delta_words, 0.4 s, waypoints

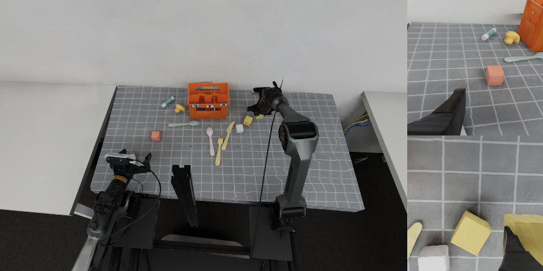R 277 873 609, 2 97 26, 100 -2 1, 28. L -261 796 358, 20 36 91, 98 -7 -18, 100. Camera 941, 0 87 49, 100 -1 0

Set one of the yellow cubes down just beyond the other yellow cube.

R right 10 down 5 away 48 ccw 1 tipleft 1 close 28
